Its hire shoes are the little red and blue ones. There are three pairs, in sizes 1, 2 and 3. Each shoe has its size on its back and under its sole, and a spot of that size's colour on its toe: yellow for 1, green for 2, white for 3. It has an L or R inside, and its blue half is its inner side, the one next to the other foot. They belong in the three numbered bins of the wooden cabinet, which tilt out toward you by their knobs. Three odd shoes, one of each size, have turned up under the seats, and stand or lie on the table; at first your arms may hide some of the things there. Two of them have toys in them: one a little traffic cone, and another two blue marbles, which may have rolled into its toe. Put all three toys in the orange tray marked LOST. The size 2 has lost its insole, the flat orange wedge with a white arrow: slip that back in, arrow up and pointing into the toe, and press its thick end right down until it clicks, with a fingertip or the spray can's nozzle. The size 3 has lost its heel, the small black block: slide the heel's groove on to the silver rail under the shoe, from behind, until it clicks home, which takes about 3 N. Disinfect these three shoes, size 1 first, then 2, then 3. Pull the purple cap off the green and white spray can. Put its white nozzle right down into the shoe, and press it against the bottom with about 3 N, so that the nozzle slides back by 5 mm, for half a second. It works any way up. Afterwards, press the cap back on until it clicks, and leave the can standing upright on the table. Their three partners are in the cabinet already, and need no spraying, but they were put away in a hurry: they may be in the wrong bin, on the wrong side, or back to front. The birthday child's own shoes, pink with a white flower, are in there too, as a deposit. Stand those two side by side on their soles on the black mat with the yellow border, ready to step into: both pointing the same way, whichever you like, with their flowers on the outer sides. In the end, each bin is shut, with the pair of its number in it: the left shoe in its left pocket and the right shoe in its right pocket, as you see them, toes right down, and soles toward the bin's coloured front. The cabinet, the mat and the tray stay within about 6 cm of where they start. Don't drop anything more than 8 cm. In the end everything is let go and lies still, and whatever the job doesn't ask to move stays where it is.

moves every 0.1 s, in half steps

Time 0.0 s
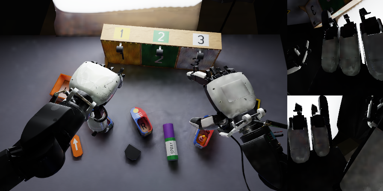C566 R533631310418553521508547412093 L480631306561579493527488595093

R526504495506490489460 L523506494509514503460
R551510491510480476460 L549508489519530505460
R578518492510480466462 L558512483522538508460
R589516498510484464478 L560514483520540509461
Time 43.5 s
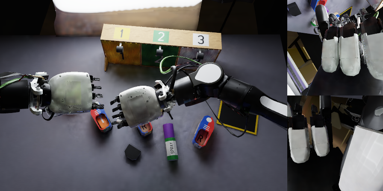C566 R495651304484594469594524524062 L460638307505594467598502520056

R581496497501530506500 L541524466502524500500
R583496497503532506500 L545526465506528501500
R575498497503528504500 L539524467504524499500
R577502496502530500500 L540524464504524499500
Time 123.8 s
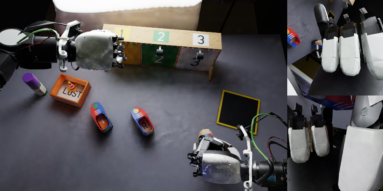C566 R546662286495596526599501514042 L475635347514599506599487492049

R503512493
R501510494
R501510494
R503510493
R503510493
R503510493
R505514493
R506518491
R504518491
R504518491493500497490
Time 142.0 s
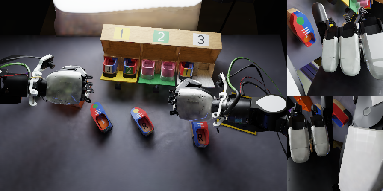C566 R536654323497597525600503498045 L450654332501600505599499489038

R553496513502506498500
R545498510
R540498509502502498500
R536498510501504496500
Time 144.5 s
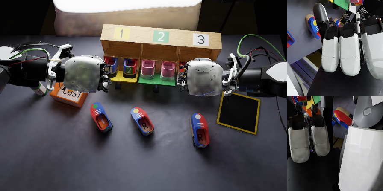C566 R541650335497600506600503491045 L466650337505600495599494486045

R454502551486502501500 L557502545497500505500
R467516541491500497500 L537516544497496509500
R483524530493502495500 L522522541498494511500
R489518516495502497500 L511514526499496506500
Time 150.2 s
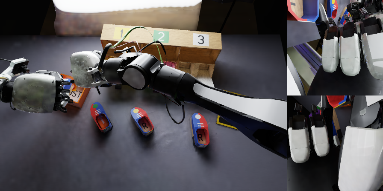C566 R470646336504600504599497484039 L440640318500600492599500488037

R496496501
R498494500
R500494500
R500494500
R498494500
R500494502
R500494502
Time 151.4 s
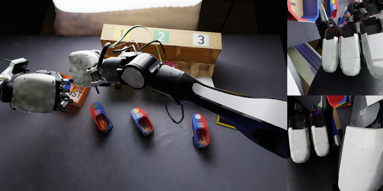C566 R470645336503600504599498485039 L440640318500600492599500488037

R498534521
R504542536
R508546541
R507530529
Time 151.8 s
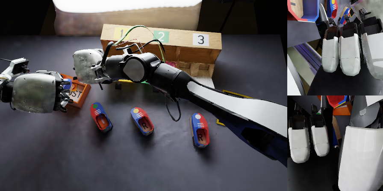C566 R470652342503600504599498485039 L440640318500600492599500488037

R507524527
R505520530
R503522526
R504520524
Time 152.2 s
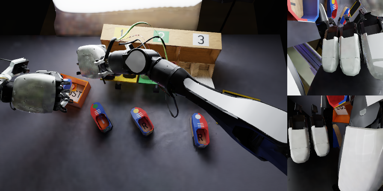C566 R471654348503600504599498484039 L440640318500600492599500488037

R501518518500504498490
R501516514
R497510507
R497510507500502498490
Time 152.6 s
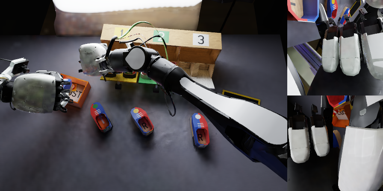C566 R472657350504600504598497483039 L440640318500600492599500488037

R497510509
R498512511
R500512510500502498490
R499508506500502498516
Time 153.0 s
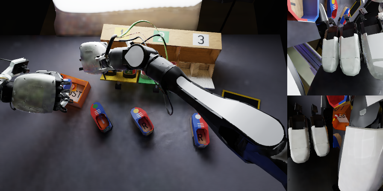C566 R472658352504600504598497482039 L440640318500600492599500488037

R498504500500500498516
R498504498500500498512
R500504498500500498507
R500504498500500500505
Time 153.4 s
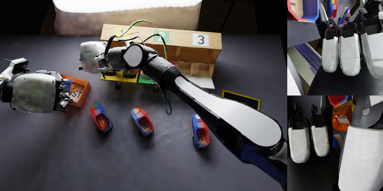C566 R472658353505600504598496481043 L440640318500600492599500488037

R497504496500498500505
R500504498498500500505
hold
hold
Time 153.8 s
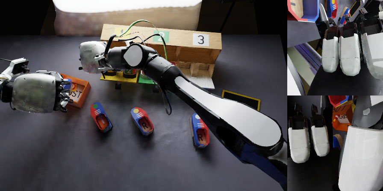C566 R472658353505600504598496481044 L440640318500600492599500488037

hold
hold
R499474482
R501450463
R494454465
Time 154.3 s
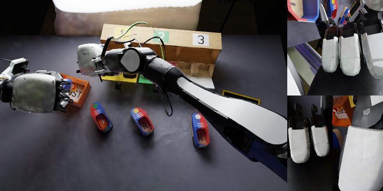C566 R470654347505600502598495481044 L440640318500600492599500488037

R508450468501490508500
R525452461497486507500
R540452454493484507500
R556464463493486505500 L527486503501500494490
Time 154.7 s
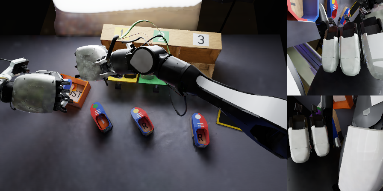C566 R473646339500600500600500491044 L441640318500600492599499488037

R571470475495490505500 L554474504502500487490
R582480481494494503500 L572464505503502483490
R564488492 L549478501502502489490
R564496494498498500500 L552484505503502493490
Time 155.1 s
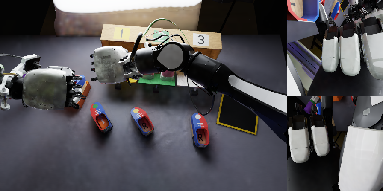C566 R485642336498600497600501495044 L451635318508599492599491487037

R570500493 L562486505501502494490
R579504488496498501500 L578482506501506492490
R564502496 L559488501501506494490
R569508502500504500500 L560490503501504496490
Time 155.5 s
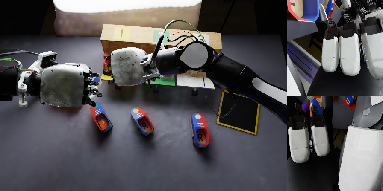C566 R495642334497600496600503497044 L463633318511599492598488485037

R576508502 L566490504500502498490
R585512499 L579486508500504498490
R590520514504508499500 L558490504500506498490
R588526525506510499500 L527494501
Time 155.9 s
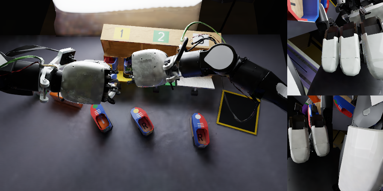C566 R508644335496600498600504496044 L474631319512599491598486483037

R584532525506512497500
R556522516503508495500
R537528522505506495500
R524532530508506497500
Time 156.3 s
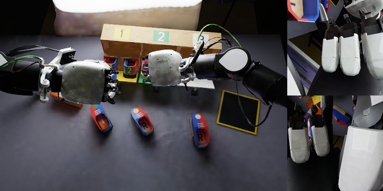C566 R517649339498600503600502492044 L474631319512599491598487483037

R520536529506506497500
R514530520
R505524517
R501520518
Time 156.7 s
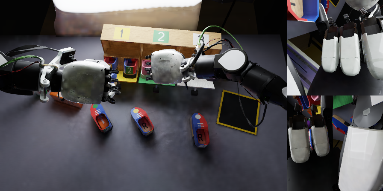C566 R520654343499600505600501490044 L474631319512599491598487483037

R501520516
R502514510
R501512508
R502510510
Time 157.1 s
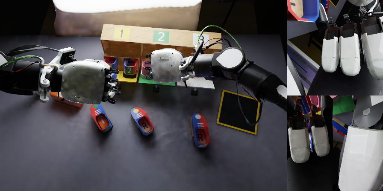C566 R520656346500600505600501490044 L474631319512599491598487483037

R502512510
R502514512
R501512508
R501508504500500498474
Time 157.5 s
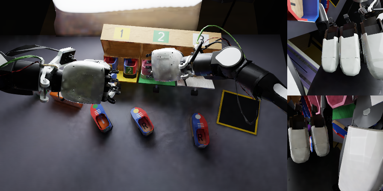C566 R520658347500600505599501490043 L474631319512599491598487483037

R500504502500500500474
R498502500502500500483
R500502500500500500486
R500502500500500500486
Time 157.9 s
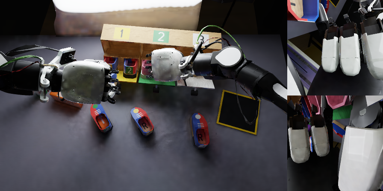C566 R520658347500600505599501490039 L474631319512599491598487483037

R500502500500500500486
R500502498
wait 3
R502482477
R502462455502502500490
R496464454
R497460450501496506490 L531500502
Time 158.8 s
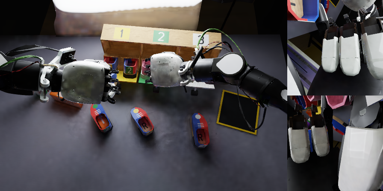C566 R519654341500600506599500490039 L474631320512599491598487484037

R500456445501496508490 L560498503498502500490
R503450436502496510490 L580496502498506498490
R520452441508494513490 L588496502498508500490
R535454449513490516490 L584498503
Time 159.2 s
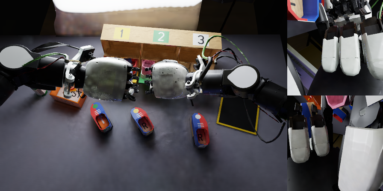C566 R518648331494599508600507495039 L485631320512599489598487483037

R551460454511492514490 L582498505500504502490
R570472459510498510490 L580500504
R579478465514502510490 L580500506500502502490
R583482465514504510490 L580502506499502504490
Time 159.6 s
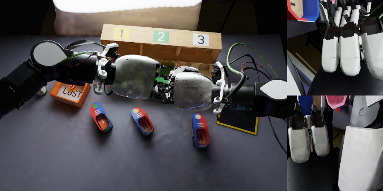C566 R528641323483597519598518501038 L501631322509599488598488482037

R587492466511508504490 L583504507
R590498469510510500490 L583506507503500504490
R589502474512510500490 L577508510
R587508474511512496490 L577514510503500506490
